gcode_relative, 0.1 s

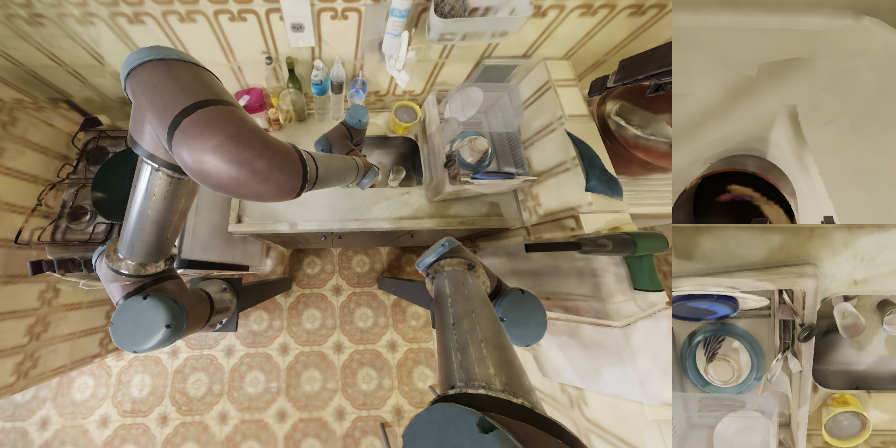R 369 -446 626, 46 -1 -89, 0 100 -1, 87. L 558 -74 66, 0 1 -100, -1 100 1, 30. Camera 101 -1 857, 24 -1 -97, -1 -100 1

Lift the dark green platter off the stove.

T1 G91 G1 X0.0 Y0.0 Z0.0 A0.0 B0.0 C0.0 S87.6
T2 G91 G1 X-1.3 Y2.8 Z26.8 A-0.1 B-0.1 C-0.2 S30.0
